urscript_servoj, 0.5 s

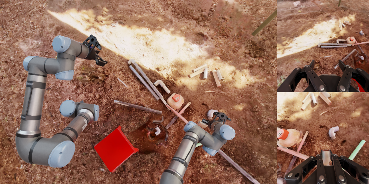R joints -74 -125 -83 -45 98 -11, 759 -265 139, 24 21 -95, 48 -87 -7, 28. L joints -43 -53 -111 -85 69 42, 375 446 457, 49 0 -87, 1 -100 1, 88. Camera 260 -91 1320, 18 25 -95, 81 -58 0
servoj([-1.2970, -2.1821, -1.4546, -0.7857, 1.7038, -0.2000]) # right
rq_move(173) # right
servoj([-0.7584, -0.9277, -1.9352, -1.4811, 1.2128, 0.7245]) # left
rq_move(0) # left

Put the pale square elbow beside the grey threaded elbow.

servoj([-1.2264, -2.6022, -0.8674, -0.8841, 1.7108, -0.0753]) # right
rq_move(255) # right
